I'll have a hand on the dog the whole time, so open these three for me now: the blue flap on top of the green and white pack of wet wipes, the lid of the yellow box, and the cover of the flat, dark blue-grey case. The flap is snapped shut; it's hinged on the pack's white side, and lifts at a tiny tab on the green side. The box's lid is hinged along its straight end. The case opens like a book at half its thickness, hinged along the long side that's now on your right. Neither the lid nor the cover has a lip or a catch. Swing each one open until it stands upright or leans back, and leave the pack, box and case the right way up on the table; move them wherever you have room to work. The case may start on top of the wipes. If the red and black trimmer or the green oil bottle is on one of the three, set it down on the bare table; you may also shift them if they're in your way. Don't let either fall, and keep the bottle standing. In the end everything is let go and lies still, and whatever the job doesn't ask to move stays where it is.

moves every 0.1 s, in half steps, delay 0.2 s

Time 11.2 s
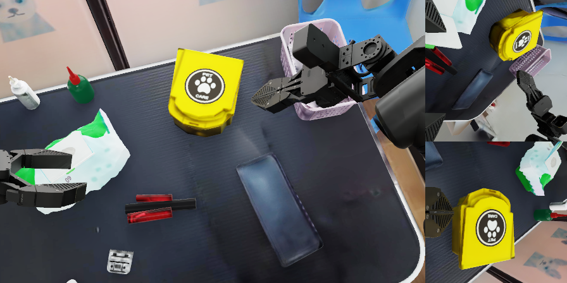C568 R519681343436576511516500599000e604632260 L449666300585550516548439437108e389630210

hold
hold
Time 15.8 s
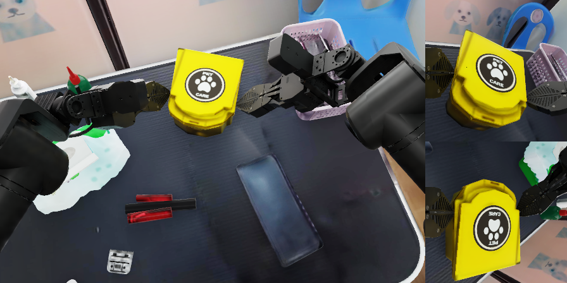C568 R513690345437577510517501599000e596636263 L473690353550568554519552417000e410637240

R493452517 L515450515
R493468510 L514466510
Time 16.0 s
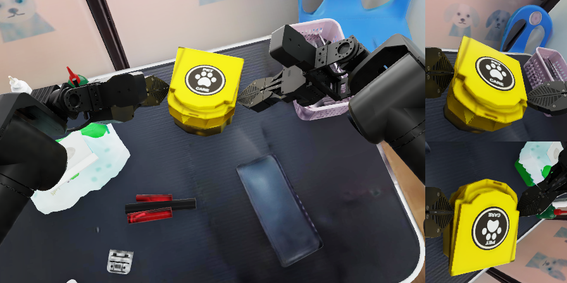C568 R513685346437577510517501599000e597635264 L473686354550568554519552417000e409636241

R493484504 L513480504
R492494500 L513490499
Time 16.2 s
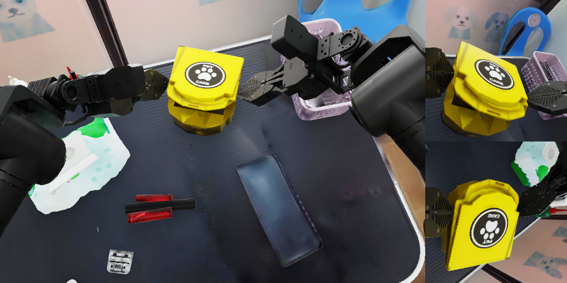C568 R513682347436576510516500599000e597634266 L473682355550568554519552417000e409635242

R492494500 L513490499
R494494500 L513490499
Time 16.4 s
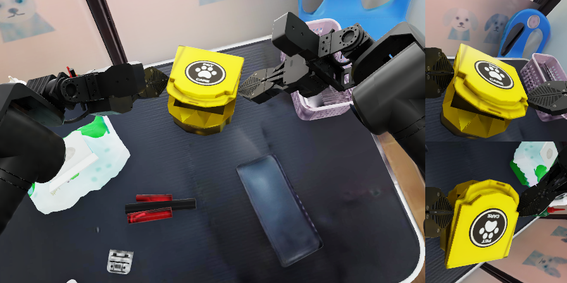C568 R513681348436576510516500599000e597634266 L473682355550567554519552417000e409635242

R494494500 L513490499
R492494500 L511492499
R492494500 L511492499
R492494500 L511492499
R492494500 L511492499
R492494500 L511492499
R492494500 L511492499
R492496498 L511492499
R492496498 L511492499
R492496498 L511492499
R492496498 L511494499
R503496497 L502494501
R514496496 L491494502
